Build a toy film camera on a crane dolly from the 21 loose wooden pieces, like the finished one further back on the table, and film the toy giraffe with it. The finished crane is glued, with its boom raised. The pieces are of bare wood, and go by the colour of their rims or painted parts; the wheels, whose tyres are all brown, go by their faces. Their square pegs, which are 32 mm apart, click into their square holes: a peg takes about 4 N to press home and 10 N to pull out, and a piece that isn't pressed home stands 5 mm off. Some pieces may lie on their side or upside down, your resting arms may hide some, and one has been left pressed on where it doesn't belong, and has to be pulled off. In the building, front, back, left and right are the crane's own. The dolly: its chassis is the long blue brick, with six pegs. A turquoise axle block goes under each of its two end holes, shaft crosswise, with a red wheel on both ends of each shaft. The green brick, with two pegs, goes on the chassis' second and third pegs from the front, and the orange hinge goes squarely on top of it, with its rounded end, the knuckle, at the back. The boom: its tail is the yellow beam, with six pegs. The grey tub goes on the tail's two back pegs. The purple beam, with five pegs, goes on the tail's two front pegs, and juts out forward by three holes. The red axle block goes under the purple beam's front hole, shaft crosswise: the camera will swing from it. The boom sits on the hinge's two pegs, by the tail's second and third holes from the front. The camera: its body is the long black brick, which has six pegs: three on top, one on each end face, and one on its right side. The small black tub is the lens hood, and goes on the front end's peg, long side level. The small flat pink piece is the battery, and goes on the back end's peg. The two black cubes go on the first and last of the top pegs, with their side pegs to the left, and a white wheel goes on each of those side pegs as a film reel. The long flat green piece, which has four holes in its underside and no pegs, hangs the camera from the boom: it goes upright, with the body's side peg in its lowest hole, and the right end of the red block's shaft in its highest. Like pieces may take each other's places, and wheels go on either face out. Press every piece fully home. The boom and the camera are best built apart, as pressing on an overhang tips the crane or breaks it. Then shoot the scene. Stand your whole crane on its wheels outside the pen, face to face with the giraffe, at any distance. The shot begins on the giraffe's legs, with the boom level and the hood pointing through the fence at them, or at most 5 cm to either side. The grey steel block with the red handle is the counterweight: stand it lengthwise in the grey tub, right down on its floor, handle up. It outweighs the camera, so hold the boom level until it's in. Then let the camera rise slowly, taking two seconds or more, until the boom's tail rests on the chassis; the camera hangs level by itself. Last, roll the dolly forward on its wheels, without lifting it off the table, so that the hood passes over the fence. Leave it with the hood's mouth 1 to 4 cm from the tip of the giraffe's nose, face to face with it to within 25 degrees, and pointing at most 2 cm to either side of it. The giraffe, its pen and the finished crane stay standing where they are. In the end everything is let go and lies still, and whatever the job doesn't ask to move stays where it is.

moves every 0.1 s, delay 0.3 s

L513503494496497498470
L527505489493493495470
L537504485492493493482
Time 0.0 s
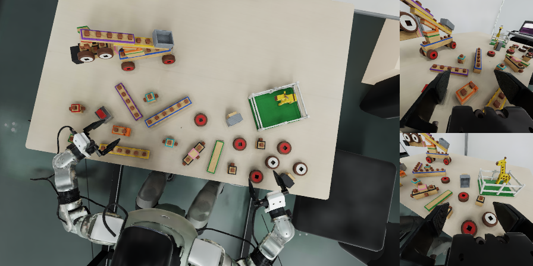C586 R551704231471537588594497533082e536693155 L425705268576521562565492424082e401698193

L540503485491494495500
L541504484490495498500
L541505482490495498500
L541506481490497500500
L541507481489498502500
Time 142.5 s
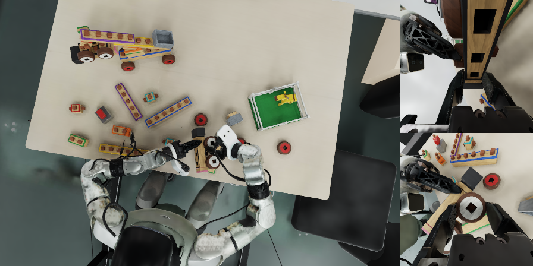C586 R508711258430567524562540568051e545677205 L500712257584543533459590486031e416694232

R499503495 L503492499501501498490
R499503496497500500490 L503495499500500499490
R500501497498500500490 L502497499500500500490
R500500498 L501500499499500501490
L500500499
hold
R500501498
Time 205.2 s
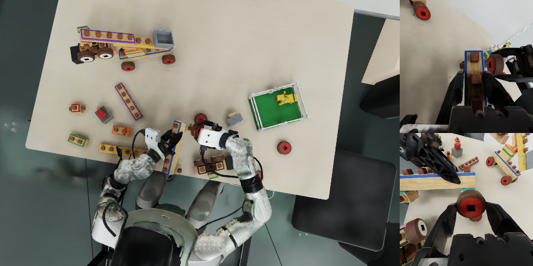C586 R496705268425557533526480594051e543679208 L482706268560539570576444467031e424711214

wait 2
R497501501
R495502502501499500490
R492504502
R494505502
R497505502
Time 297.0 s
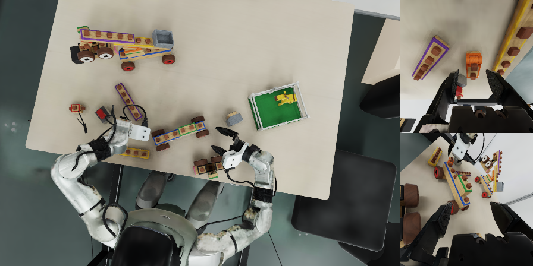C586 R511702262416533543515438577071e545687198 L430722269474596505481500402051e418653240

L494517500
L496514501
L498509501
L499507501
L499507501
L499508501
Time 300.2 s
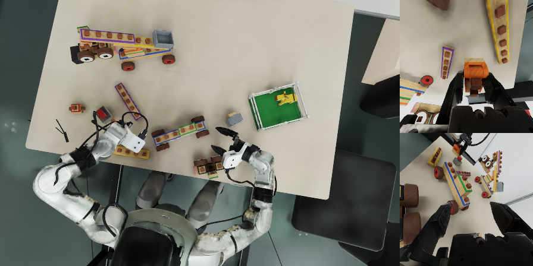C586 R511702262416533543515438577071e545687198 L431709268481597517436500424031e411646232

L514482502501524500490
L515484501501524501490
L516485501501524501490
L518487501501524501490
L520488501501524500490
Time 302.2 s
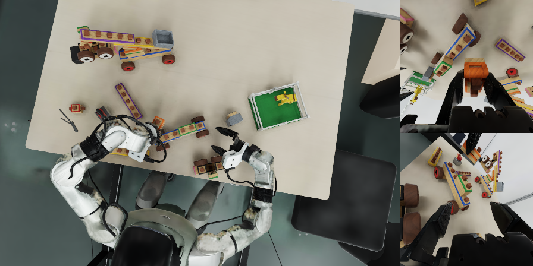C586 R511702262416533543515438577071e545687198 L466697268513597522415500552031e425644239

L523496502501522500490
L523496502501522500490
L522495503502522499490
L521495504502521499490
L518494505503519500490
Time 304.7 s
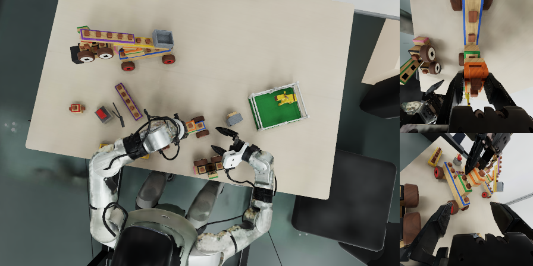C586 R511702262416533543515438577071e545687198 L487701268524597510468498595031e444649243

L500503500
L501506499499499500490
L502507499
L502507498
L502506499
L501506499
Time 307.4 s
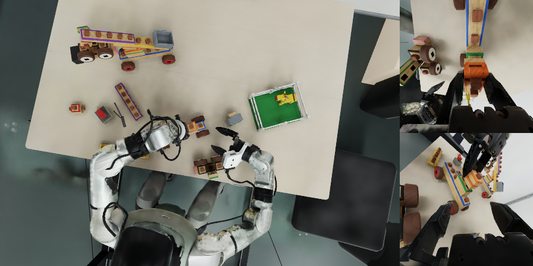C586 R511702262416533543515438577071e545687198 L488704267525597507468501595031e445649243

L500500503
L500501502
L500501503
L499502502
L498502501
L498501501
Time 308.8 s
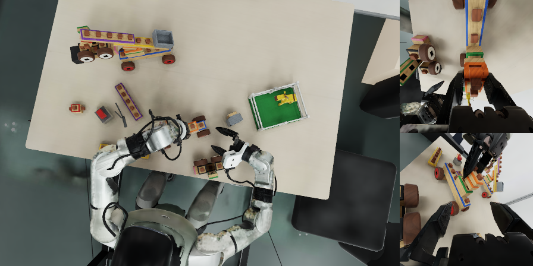C586 R511702262416533543515438577071e545687198 L489704268525596509468500595031e445649243

L500498500
L501495500501500500490
L500496501
L501496503
L502497502
L501498502
L502498501
L502498501
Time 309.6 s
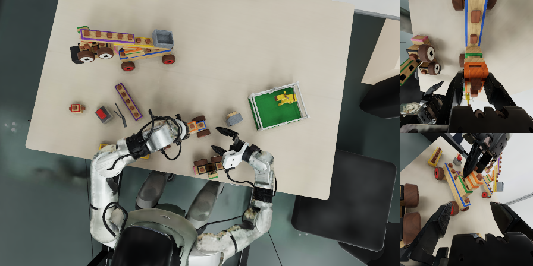C586 R511702262416533543515438577071e545687198 L488704268524597509467500594031e445649243

L502498501
L502498501
L502499501
L503499501e502496498
L503498501e502495498
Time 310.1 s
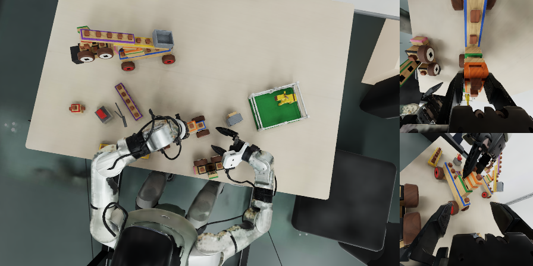C586 R511702262416533543515438577071e545687198 L488705268524597509467500594031e445649243

L502497501
L502497500
L502496500
L502496500
L502496501
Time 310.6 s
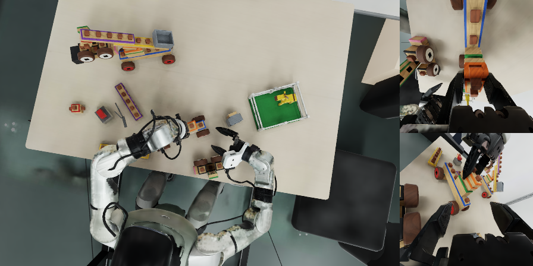C586 R511702262416533543515438577071e545687198 L488705269524597509467500594031e445648243

L502497500
L501498500
L501498500
L501498500
hold
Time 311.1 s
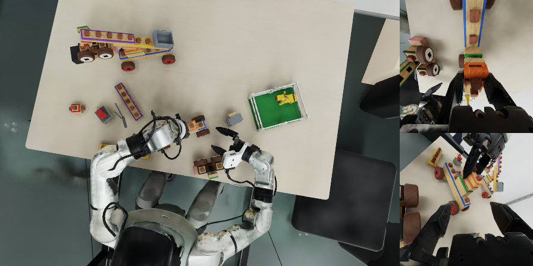C586 R511702262416533543515438577071e545687198 L488705269524597510467499595031e445648243

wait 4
L498506498499500502490
L496513496497500503490
L493518494497500505490
L491521492497499506490
L491519492497499506490
L491517493494500505490
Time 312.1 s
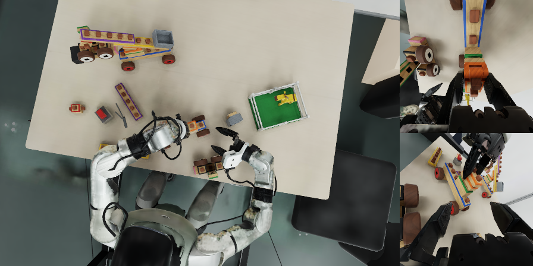C586 R511702262416533543515438577071e545687198 L488705269524596510468499595031e446648243

L492515494492500505490
L493515493493500504490
L492514493496500505490
L497505495499500502490
L501497501502500499490
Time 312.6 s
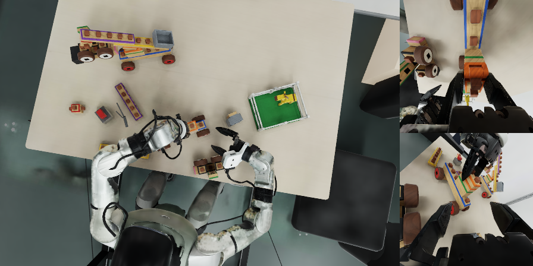C586 R511702262416533543515438577071e545687198 L489707269524597509467500594031e446649243

L501498501
hold
hold
hold
hold
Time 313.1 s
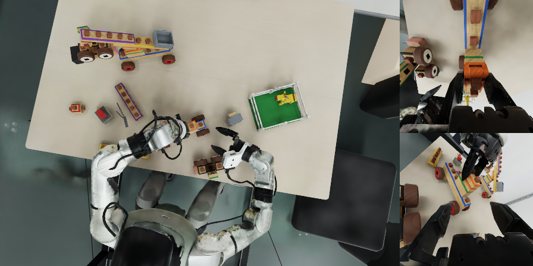C586 R511702262416533543515438577071e545687198 L488706269524597510467498594031e446649243

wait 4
L500500500500500500521
L500500500500500500521
L500500500500500500518
hold
hold
hold
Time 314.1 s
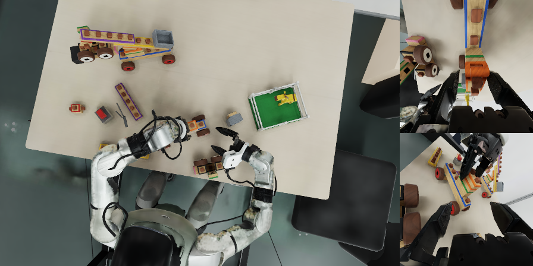C586 R511702262416533543515438577071e545687198 L488706269525596510467498594051e445649243

hold
R506504503496506502500 L495487499
R511509505492511504500 L491474498
R514510506490515506500 L484465501501496496500
R513508506491515507500 L479467503501492493500
R511505505494512506500 L482474503500492492500
R511506506493512506500 L481481503501491491500
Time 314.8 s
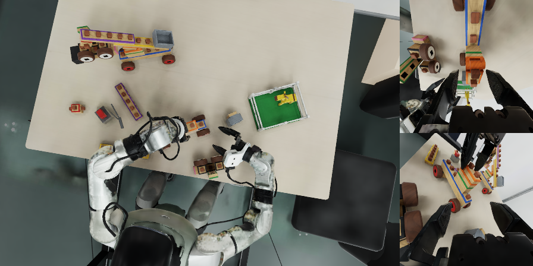C586 R514705263420534549525445579071e545687196 L486698269526596511466498594051e441646242

R514507507492514507500 L474486507502487489500
R516509507490517507500 L468490510502483487500
R516510507489518508500 L471496508501483488500
R516510508489517507500 L473499508500482490500
R516510508489517508500 L473500508500481491500
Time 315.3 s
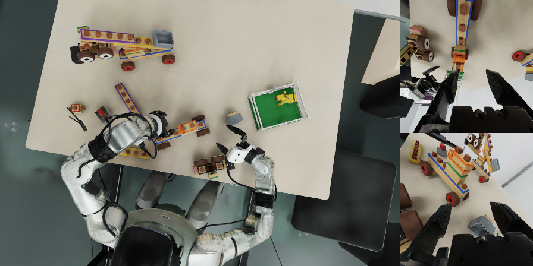C586 R520709266428534561546458578071e546688193 L473689273537590522446502584051e427643238

R517511507489518507500 L474503508499480493500
R517511506489518507500 L474505508498479494500
R517511507489517507500 L477508507498479495500
R517511507489517508500 L479510507497478495500
R517512508489518508500 L482513506497478497500
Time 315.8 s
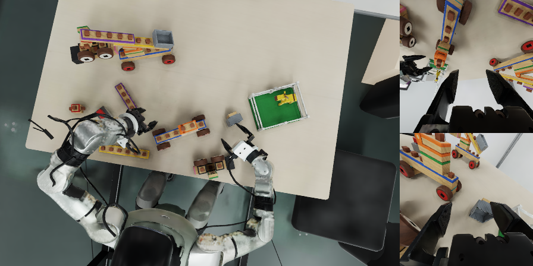C586 R526715269442539571569477569071e546688191 L459688278539585535424509564051e413646233

R516512509489518508500 L483514506496478497500
R513513512490516507500 L486517505495478498500
R511515514490516506500 L486518505495477498500
R508512510494511504500 L489520504494477499500
R504509503496505502500 L490521503494477500500
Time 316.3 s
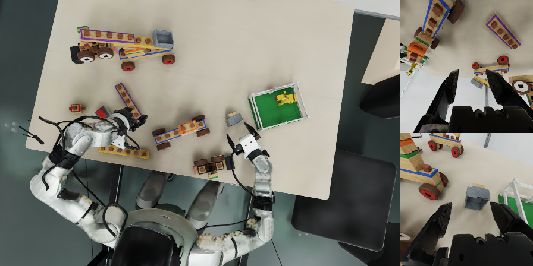C586 R533720272456546577585495552071e546688192 L449693281529585545407514534051e408649230

R502503500 L491523502493477501500
L493524502493477501500
L494525502493477501500
L494526502492477501500
L494526501492478502500
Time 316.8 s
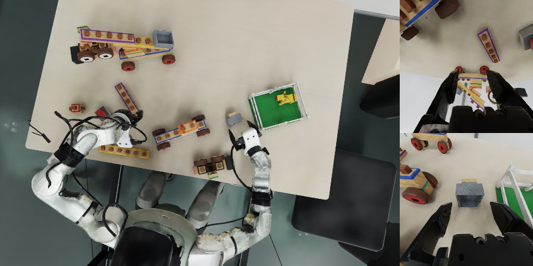C586 R535723275462549578590500544071e545689194 L444702283512588545401514500051e408651232

L493526502491478502500e510514513
L492525503491478503500e511516513
L495520504492480502500
L498512504495485501500
L497511503496488500500
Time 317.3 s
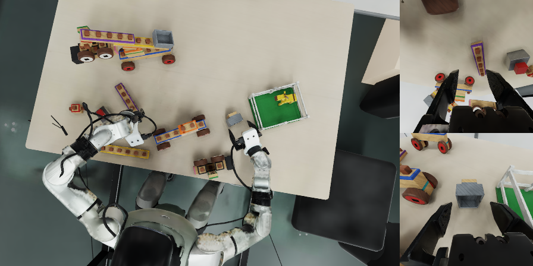C586 R535723275462549578590500544071e545689194 L442714283495594534406506468051e413655237

L497511502497491500500
L498511502497493500500
L497510501498494500500
L497510501498495501500
L497510501497495501500
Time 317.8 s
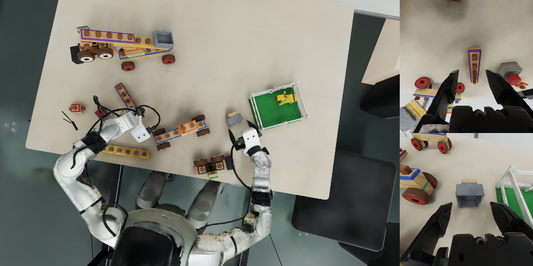C586 R535723275462549578590500544071e545689194 L441719284488596527412503452051e416659240

L498509501497495501500
L498507500498496500500
L499504499
L499502500
L499502499
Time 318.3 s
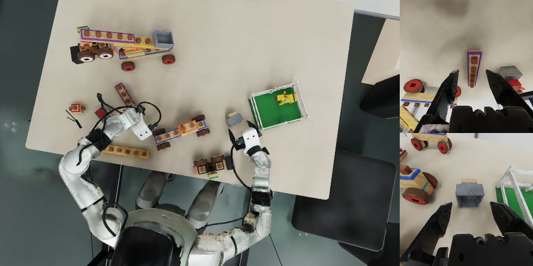C586 R535723275462549578590500544071e545689194 L440722285486596524415500447051e418661241

L499502499
L500502499
hold
hold
hold
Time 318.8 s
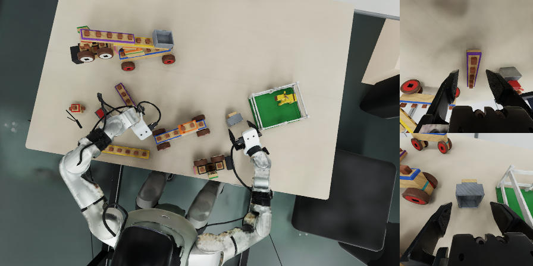C586 R535723275462549578590500544071e545689195 L440723285485596523416500446051e418661242

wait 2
R496505507 L499508501
R494508512 L497515502
R493510513 L496517503
R497510510 L495514504500501501500
R499507505 L496508503
R499506505 L496507503
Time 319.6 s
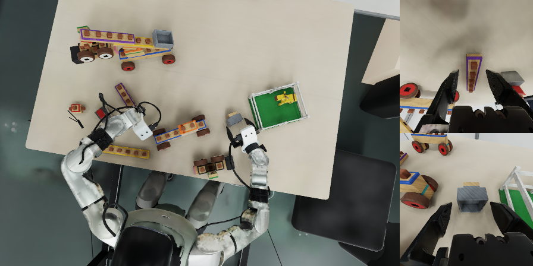C586 R532724278461548578590502543071e543690197 L440727284487597522416501445051e419663242

R499505505 L496507503
R497505507 L496508503
R498505506 L497508503
R498505506 L497508503
R498505505 L497507503
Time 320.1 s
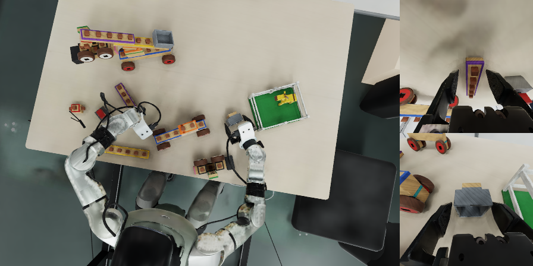C586 R531727281462549578590502543071e541691201 L439731285487597521416501446051e420665243

R499503502 L496504502
R499502500 L497501501
L497500501
L497500501
L497500501
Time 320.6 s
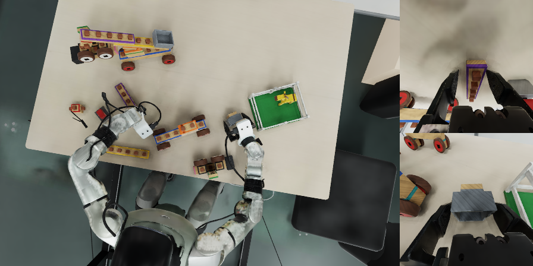C586 R530728283462549578590502543071e539692203 L439733286487597522416501446051e421667243

hold
hold
hold
hold
hold
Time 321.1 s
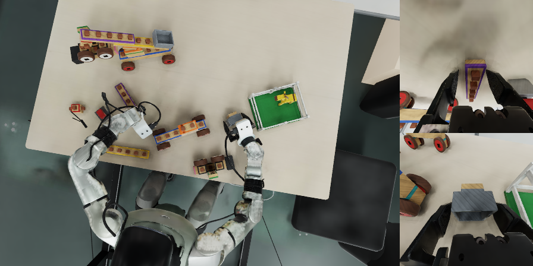C586 R530728283462549578590501543071e539692203 L438733286486597522416500446051e421667243

hold
R501500500499500500460 L500500500500500500460
R501500500499500500460 L500500500500500500460
R501500500499500500460 L500500500500500500463
R501500500500500500460 L500500500500500500470
R501500500500500500460 L500500500500500500470
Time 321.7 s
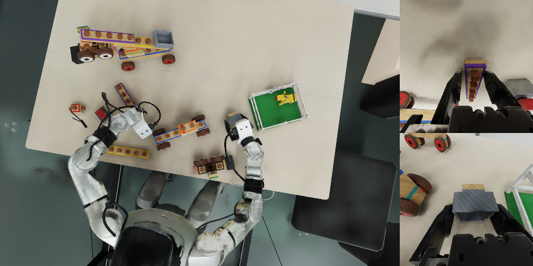C586 R530728283461549578590501544051e539692203 L438733286486597522416500446031e421667243

R501500500500500500460 L500499500500500500470
R501486500501500499490 L500490500
R501472500502499497490 L499480500
R499458501505495493490 L495477506501496498490
R495455502507492490490 L492479512502493495490
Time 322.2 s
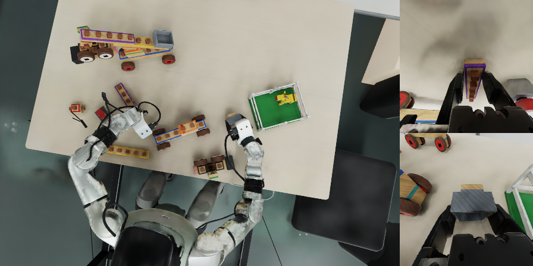C586 R531728282462550578590500544052e540690203 L438733286486597522416500446031e421666243

R495465502507494492490 L493486511502493495490
R495468501508492490490 L488488516503491493490
R497465501510491487490 L486491520504489492490
R498459501512489484490 L489494517503491493490
R494460501513488484490 L496498507501496496490
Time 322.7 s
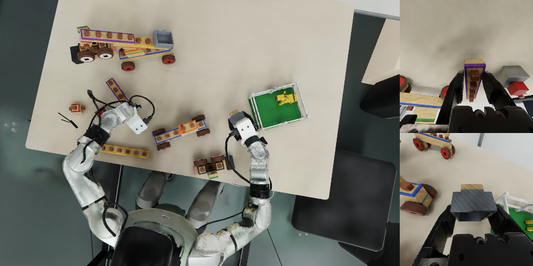C586 R531713282462549578585486551052e545684201 L433725290486596524420503440031e419664242

R491465499513488485490
R490468498513488485490 L502501499
R486472496514487485490 L502500500
R483475496515487485490 L502500500
R480478495515487485490
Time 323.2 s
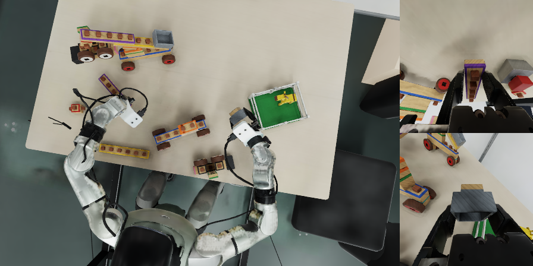C586 R530698282460545580569458558052e547679199 L430724295489596526425509435031e420664242

R480481494515487486490 L501501499
R478483493515487486490
R476485492515487486490
R475487491515487487490
R474489491515487487490
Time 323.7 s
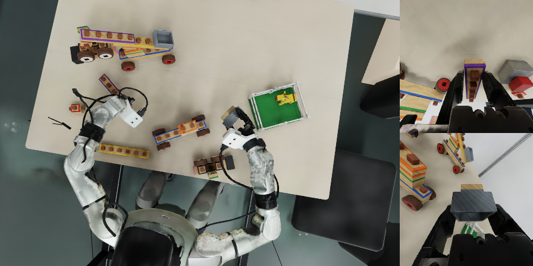C586 R522690280454538580546433558052e549677197 L430724294490596526425510434031e420664242

R473490491515486488490
R473490490515486488490
R472491490515486488490
R471493489515486488490
R471494489515486488490
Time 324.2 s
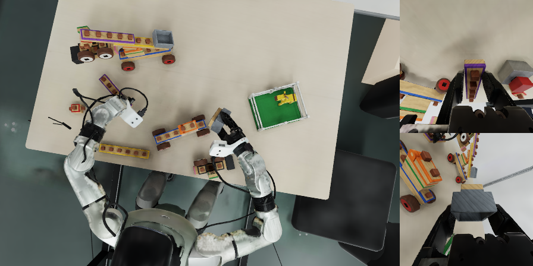C586 R512686276445531577520415549052e549676196 L430724294490596525425510434031e420664242

R469493489516485489490
R470494489515485490490e496508506
R473495490512487492490
R478495492510490494490
R488496495506494496490
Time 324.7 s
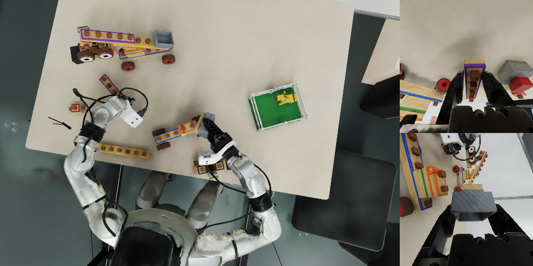C586 R500684272435527571495405531052e549677197 L430724294490596525425510434031e420664242

R489496496506495497490
R489496496505495498490
R488497496505495498490
R489497496505495498490
R489497497505495498490
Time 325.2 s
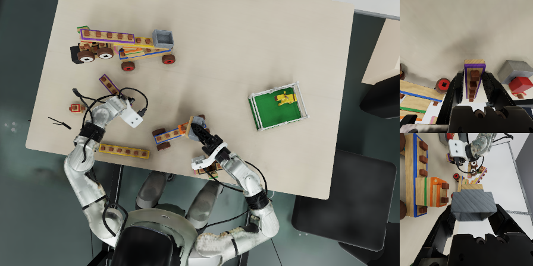C586 R494684269430526566484403520052e548679198 L430724294490596525425510434031e420664242

R489496497505495499490
R490496496504495499490
R494497498503497500490
R496497499
R498497499
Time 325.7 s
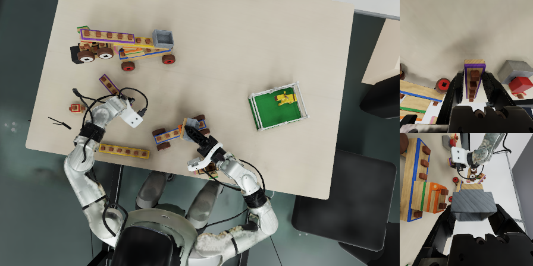C586 R490683268427525563478403513052e547679200 L430724294490596525425510434031e420664242

R498497500
R498497500
R499497500
R500498500
hold
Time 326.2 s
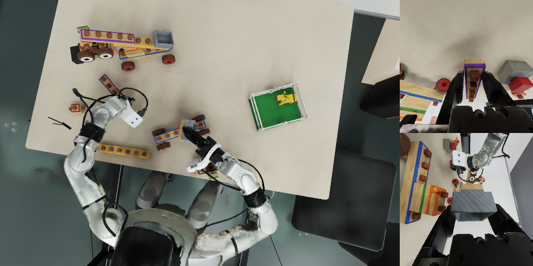C586 R489683267425525562478403512052e547679200 L430724294490596525425510434031e420664242

hold
hold
R489500496504495496490
R478500492509489492490
R470501488512485489490
R469503487512485488490
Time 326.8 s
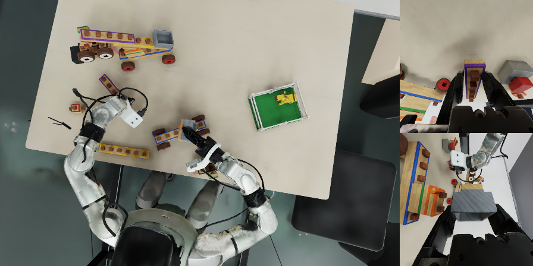C586 R488683267425523562478403510052e546679201 L430724294490596525425510434031e420664242

R470504488512485488490
R470504487512485487490
R471506488512485487490
R473507490512485487490
R473507489511484487490
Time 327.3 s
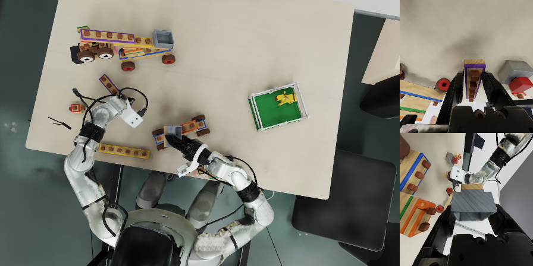C586 R474682262416525547463408484052e543679207 L430724294490596525425510434031e420664242

R475508491511485487490
R476509490511486487490
R476509491511486487490
R477510491511486486490
R477511492510486486490
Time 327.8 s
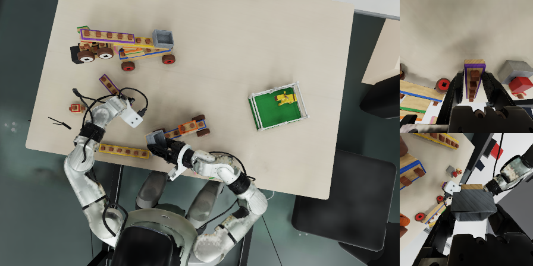C586 R462683256411533532455421458052e537676215 L430724294490596525425510434031e420664242

R479512493510486486490
R479513494510486486490
R481514495511486485490
R482515495511487485490
R485517496511487485490
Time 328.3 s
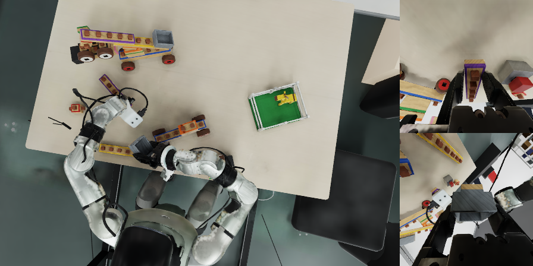C586 R451686252413546518455439434052e529672223 L430724294490596525425510434031e420664242

R486518496510487485490
R488521498510487484490
R490522499511488484490
R495527501511488484490
R498530503511488484490
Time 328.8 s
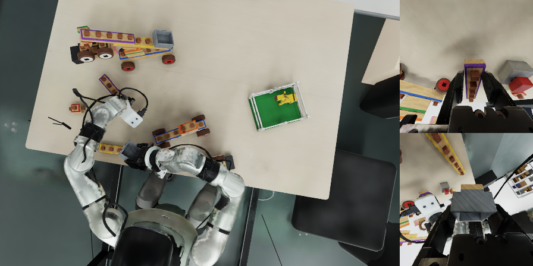C586 R443692248421561507462460416052e519666228 L430724294490596525425510434031e420664242

R501534505512489483490
R503535506512489483490
R505536506512490484490
R505533507511491485490
R504526507510493489490
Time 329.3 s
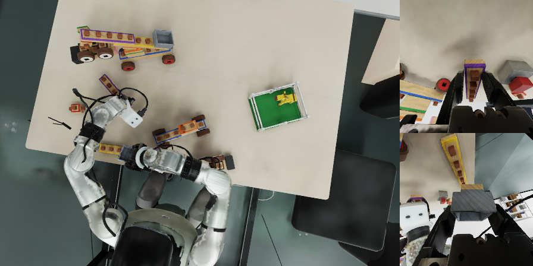C586 R440704246435576503474482405052e510663230 L430724294490596525425510434031e420664242

R503521507508496492490
R503518507506498494490
R502516506504498496490
R502513506503499497490
R502511506503500497490e495494500
